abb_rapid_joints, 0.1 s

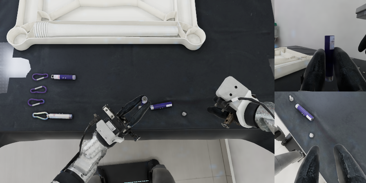R joints -50 -107 56 -14 71 18 32, 259 -228 112, 39 43 -81, 74 -67 0, 19. L joints -31 17 -42 22 -29 -45 -18, 277 -49 132, 55 -76 35, -81 -58 1, 12. Camera 149 -8 719, 26 -5 -96, -11 -99 3
T_ROB_R: MoveAbsJ [-49.8,-107.2,55.6,-14.3,71.5,18.3,31.5], vmax, fine, tool0;
T_ROB_R: g_MoveTo 18.6;
T_ROB_L: MoveAbsJ [-30.7,17.0,-42.0,22.5,-28.9,-44.6,-18.1], vmax, fine, tool0;
T_ROB_L: g_MoveTo 11.8;

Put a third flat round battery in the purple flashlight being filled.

T_ROB_R: MoveAbsJ [-47.1,-106.8,58.2,-10.5,71.7,14.6,31.5], vmax, fine, tool0;
T_ROB_R: g_MoveTo 19.8;
T_ROB_L: g_MoveTo 0.0;
